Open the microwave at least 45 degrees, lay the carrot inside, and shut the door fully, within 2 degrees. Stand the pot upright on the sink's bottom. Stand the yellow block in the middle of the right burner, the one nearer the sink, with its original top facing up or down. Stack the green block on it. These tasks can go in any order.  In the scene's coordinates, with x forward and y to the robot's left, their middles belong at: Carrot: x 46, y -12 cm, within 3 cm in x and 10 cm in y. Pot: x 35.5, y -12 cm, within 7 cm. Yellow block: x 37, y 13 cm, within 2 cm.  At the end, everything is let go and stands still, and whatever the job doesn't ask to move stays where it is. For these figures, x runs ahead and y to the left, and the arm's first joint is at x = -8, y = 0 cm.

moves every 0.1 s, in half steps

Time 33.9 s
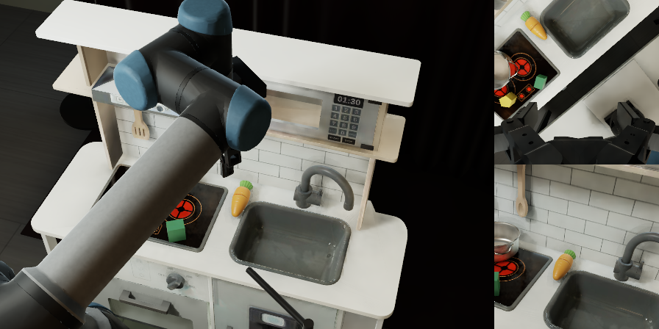C545 R484707459501600501552500415085

R507498514508488494460
R512498527517474488460
R522496546528456478460
R527496560538440470490
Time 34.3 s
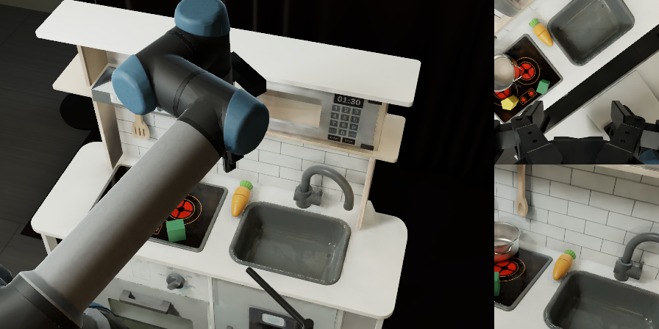C545 R486706462505600508560503420066

R533496571545430465471
R535496580548422460485
R538496587551420458500
R541496591551420458500
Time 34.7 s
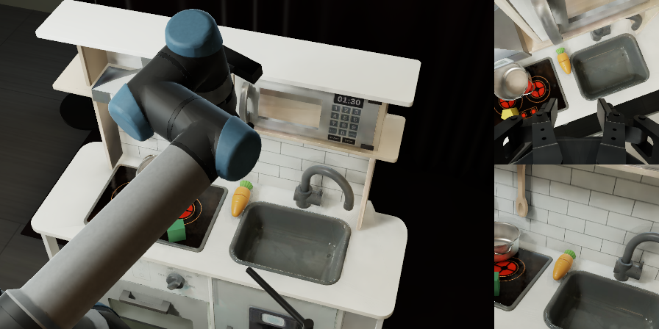C545 R490705472515594530582506443044

R539500591545430463500
R535504588538442470500
R530510583525460479500
R527516578515476487500
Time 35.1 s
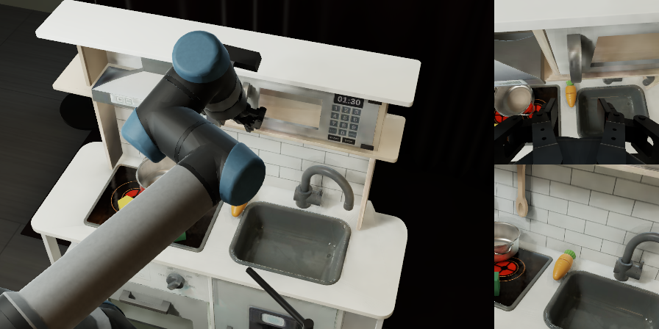C545 R495705482517585550594501466044

R522518565508486494500
R517518551503494497500
R510516535
R506512520
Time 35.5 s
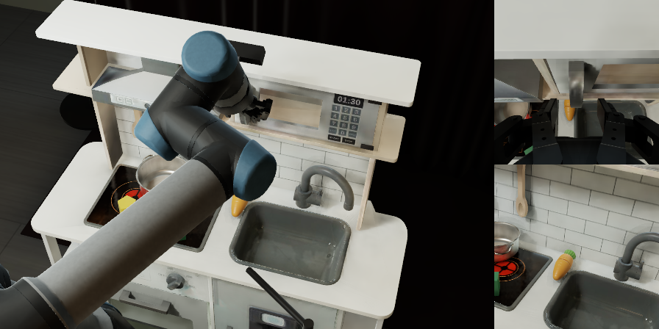C545 R497706489517584552595500470044

R502508511
R501506506
R499504504
R500504502
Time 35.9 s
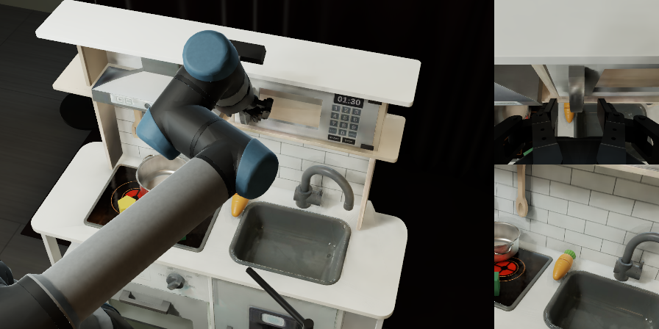C545 R497707490517584552595500470044

hold
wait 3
R498502500500500500460
R498502502500500500460
R498502502500500500460
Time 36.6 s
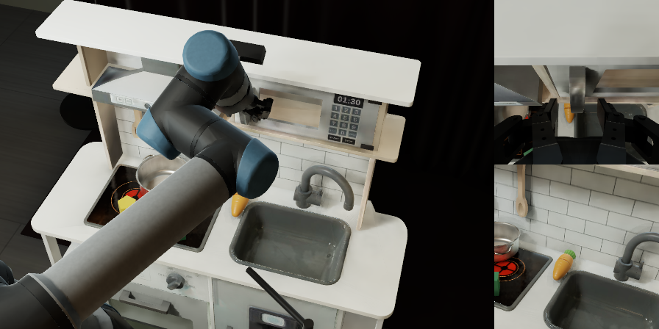C545 R497707490517584552595500470038

R498500500
R498502500500500502468
R498502498500500502482
R495502478500490500487
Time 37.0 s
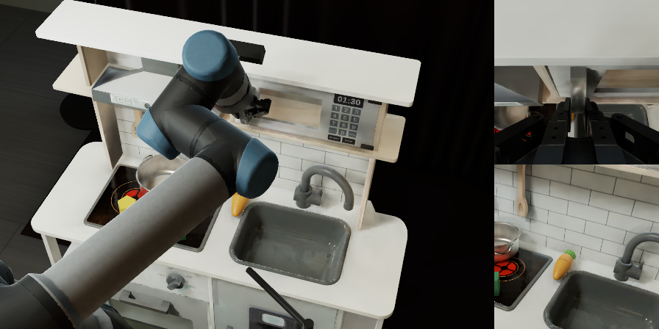C545 R497707490517584552595500470012

R489502457500480500487
R488502438500470500487
R487504423502464500490
R490504418502462500490
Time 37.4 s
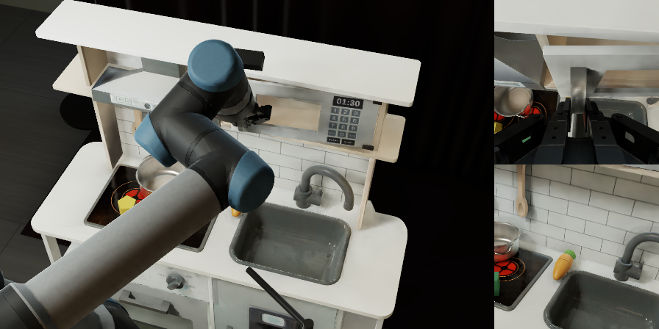C545 R496707484511584554598500480012

R493504414502460500490
R497504413502462500490
R499504414502462500490
R503504425502466500490
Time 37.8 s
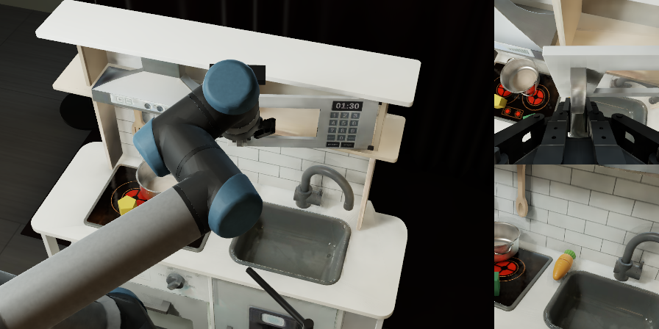C545 R496707474502583555600499497012

R503504435502470500490
R503504453502480500490
R501504469500488500490
R500502482500494500523
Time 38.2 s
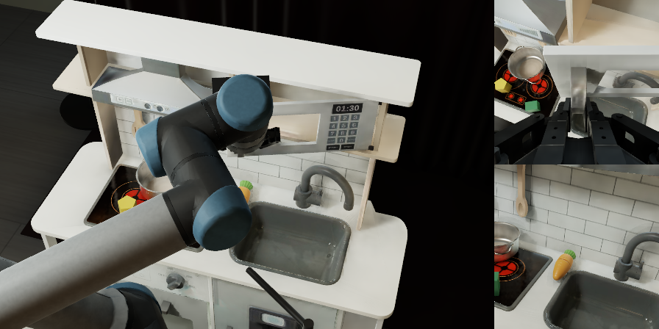C545 R496707468497583556600499507012

R500502490500496500523
R501474480500498502523
R499448467500500502523
R503404468482502500516
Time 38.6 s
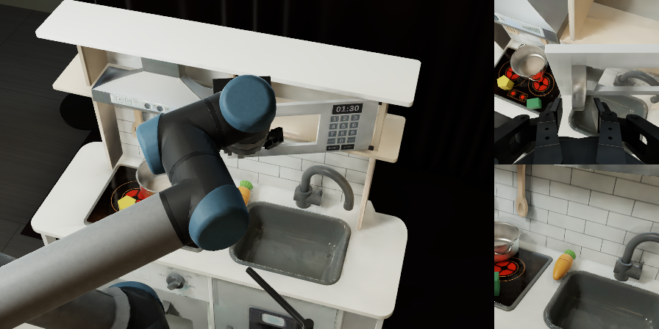C545 R496705466496583556600500508034

R504370472466504498500
R505350503444504495500
R507342532427506496500
R504374579435506495500
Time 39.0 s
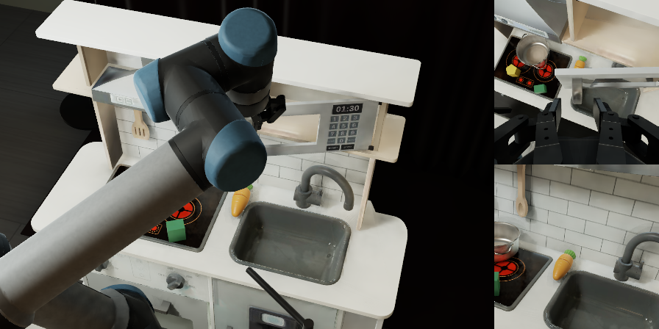C545 R497689465496592538600501506036

R502410617450504495500
R499472619468502495500
R496524608482502496500
R497556565492500498500
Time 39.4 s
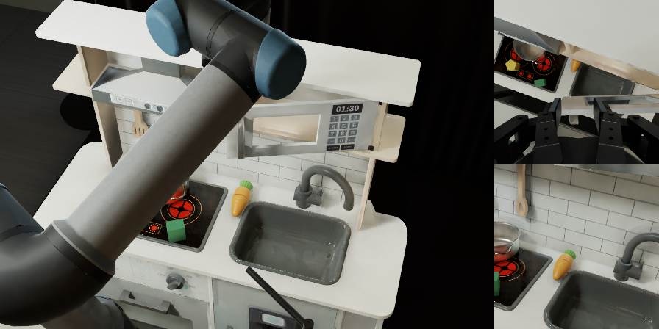C545 R497683478498598522600501505036

R502572529
R508558492
R514542464500496500500
R526524440500494500500
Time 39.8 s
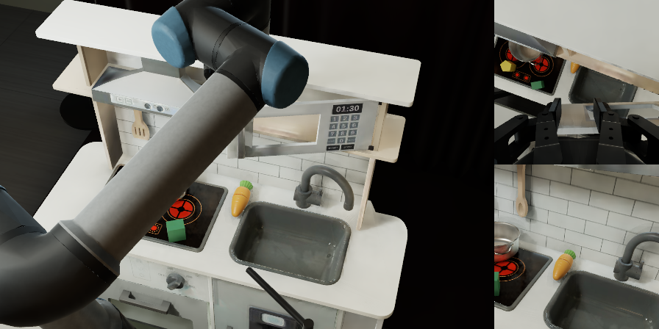C545 R498691479498598521600501505036

R536512424500492498500
R551506413500490498500
R561504405500488500500
R571504404500486500500
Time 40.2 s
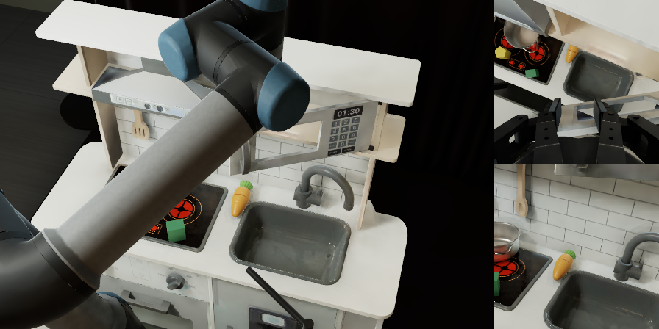C545 R503692469498598521600500510036

R580502401500484500500
R587502405500484500500
R591502408500482500500
R597502416500482500500
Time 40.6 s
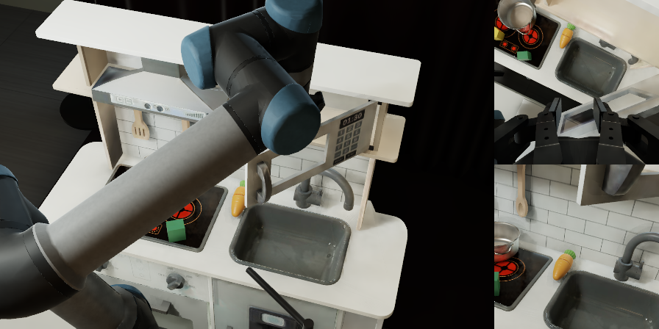C545 R513693458496598520599500517036

R604500423500482500500
R603500437502482500500
R600500447502482500500
R591500461502484498500
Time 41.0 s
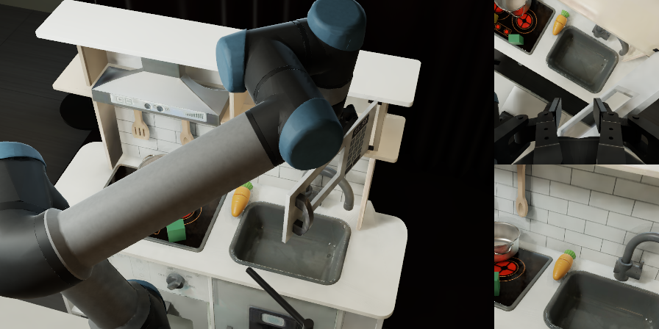C545 R525693450494598520597501524036

R583498470500486498500
R568498479500488498500
R555496486500492498500
R539496491
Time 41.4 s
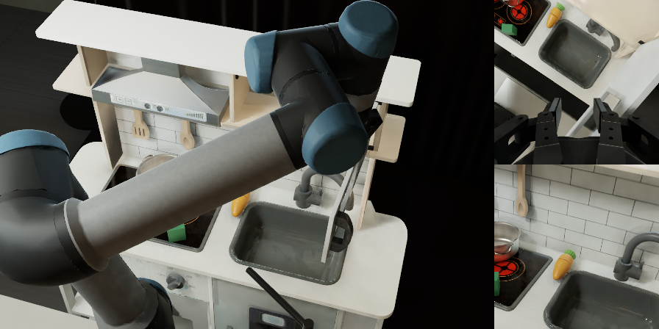C545 R534693448494598520596500529036

R524496493
R515496495
R509496496
R507496497
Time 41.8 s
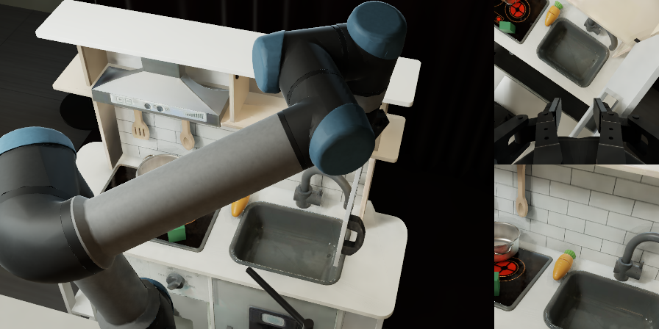C545 R536693447494598520595500530036

R505496497
R504496499
hold
hold
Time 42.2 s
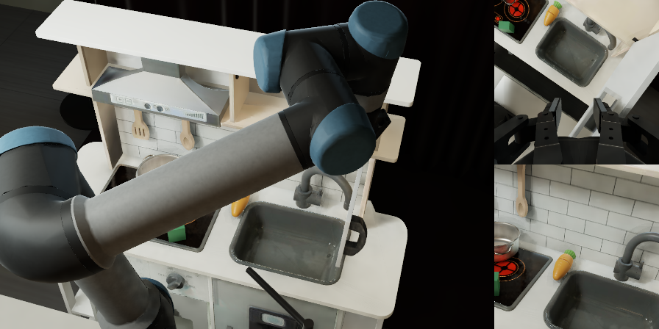C545 R536693447494598520595500530036

hold
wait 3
R471500520495504495500
R444500538491508488500
R405512566486516478500
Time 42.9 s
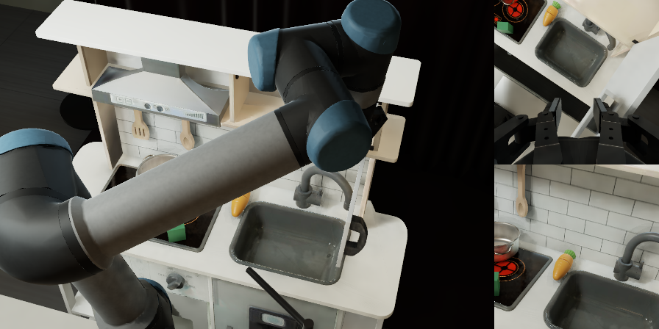C545 R534693449496598518596498529036

R373524588484524472500
R364564594490530471527
R362598593498536475527
R372636583511538480527
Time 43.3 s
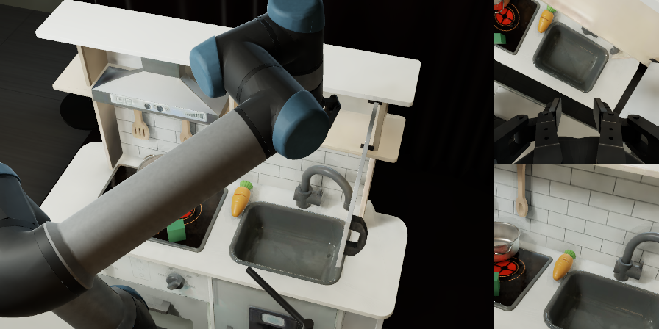C545 R519699460509599513598488518042

R384664576518538486527
R394682568525538489515
R400694561528536492500
R405700558530536495500
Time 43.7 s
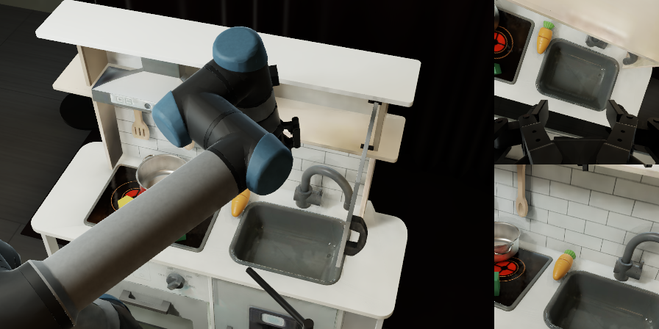C545 R507719469517596520598482500063

R405702556530536495500
R407702557530536495500
R407702555530536495500
R416700563533534499500
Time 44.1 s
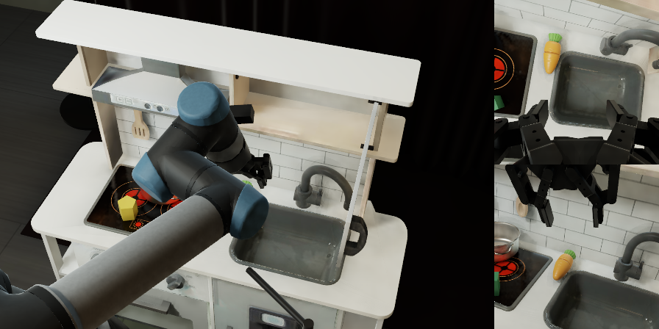C545 R497743476524593529597481483063

R424698571536532502500
R456672586539520511500
R483646599541510518500
R508608598538498523500
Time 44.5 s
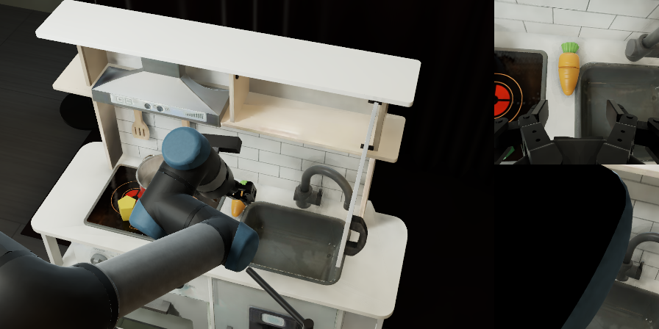C545 R491763487524588541595487471063

R524580594535492525500
R524552567525492518500
R517532543516494512500
R510518521509496506500
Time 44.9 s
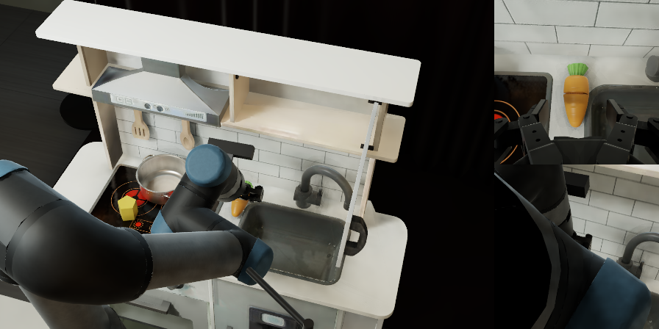C545 R494770496516584552596498473063

R504512509
R500508502
R498506498
R498506498
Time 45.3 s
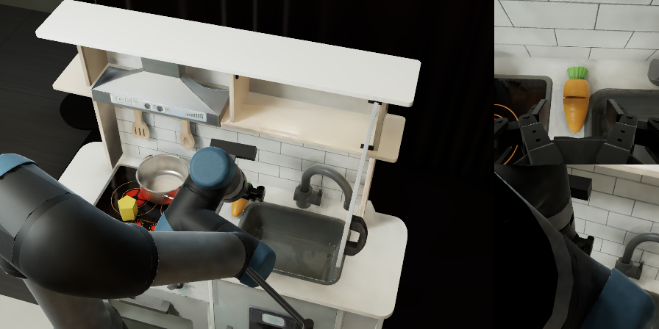C545 R495771497515583554596500474063

R498504498
hold
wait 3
R504512511
R505526524500502500500
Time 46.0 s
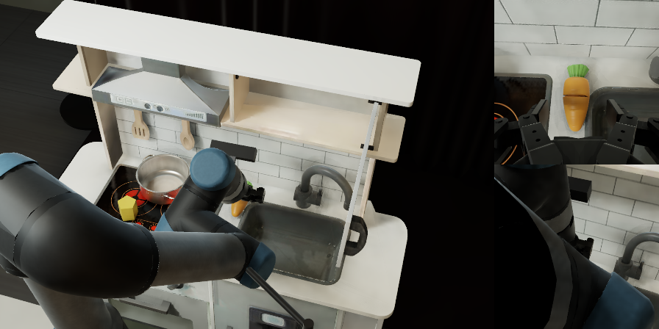C545 R494772497515583553596500473063

R508540535
R510548545500504500500
R511544543
R509536539
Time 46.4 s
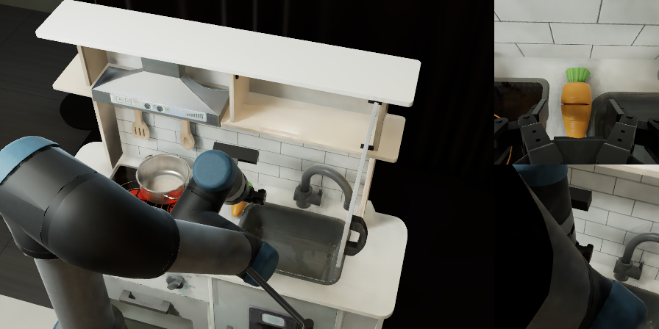C545 R496778501515584553596500472063

R508524528
R504514519
R503506513502500500460
R502500511502500500460
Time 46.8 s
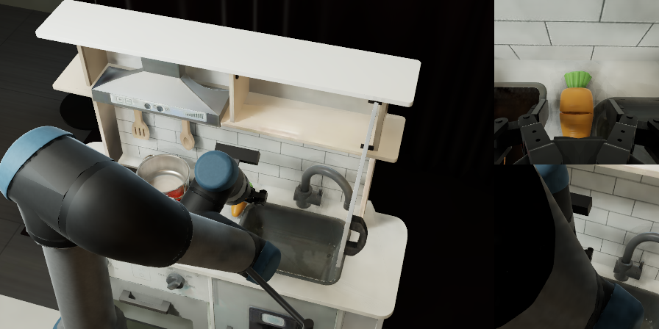C545 R496781503516584553596500472063

R500496508502500500460
R501494506
R501494506500500498460
R499494504500500498463
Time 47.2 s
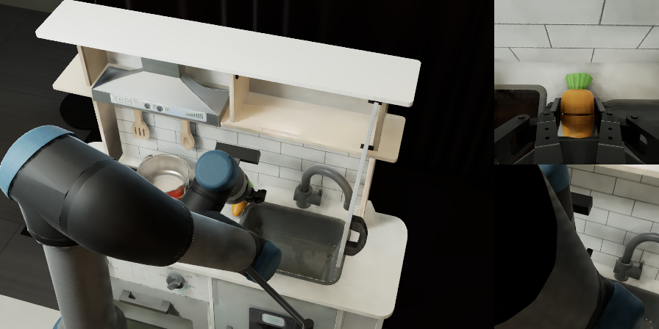C545 R496780504516583553596500472034

R500496502500500498466
R500498500500500500466
R500500500500500500466
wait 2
R496478483
R491454467
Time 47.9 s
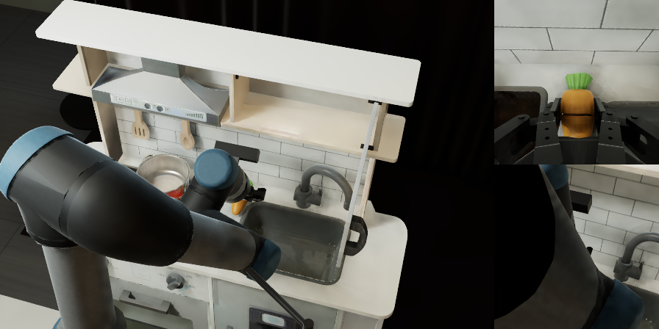C545 R496779504516583553596500472034

R484432435510498490490
R480416407519496482490
R483388394530512478490
R487366386536530477490
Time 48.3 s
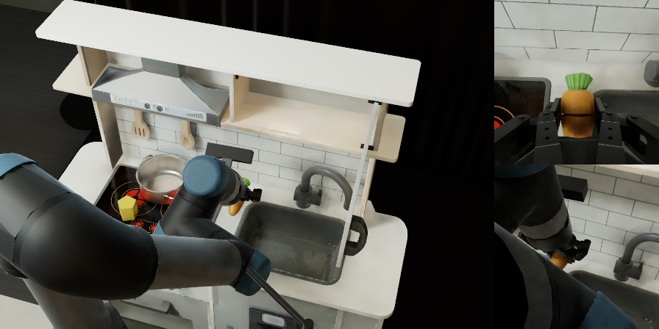C545 R494769495521578558596496471034

R494342392541548481490
R501328398544562486490
R507318407547572490490
R511312414548576495490
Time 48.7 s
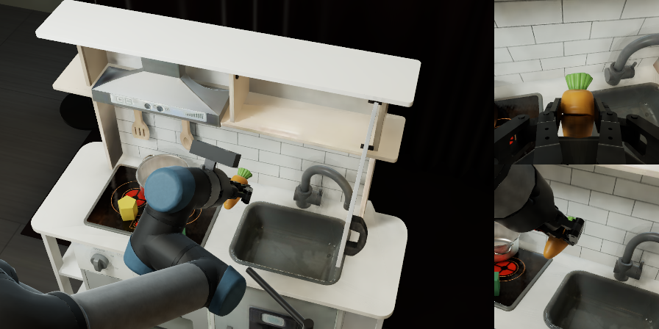C545 R494748484540565564586497449034

R523310436549572499490
R535306455553568500490
R548322486551554503490
R558340513549542503490
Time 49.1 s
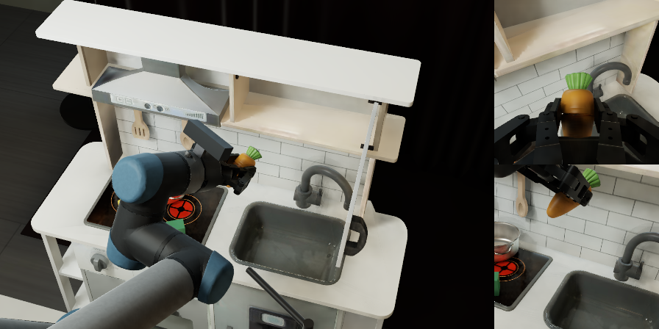C545 R498726478558552562568510428034

R559370528540528503490
R557392538534520504490
R542428530524512501490
R528454521514508501490
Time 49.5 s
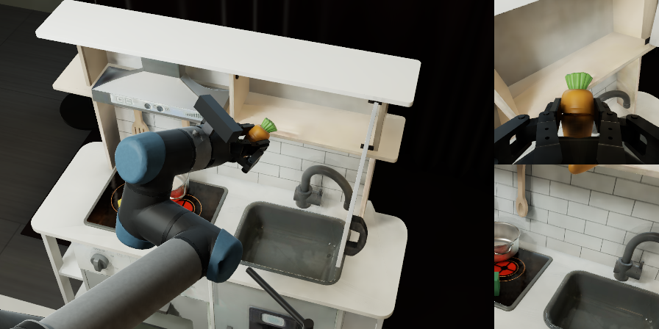C545 R504712481564543564561522424034

R518476512508504500490
R509488504
R506494501
R504498501
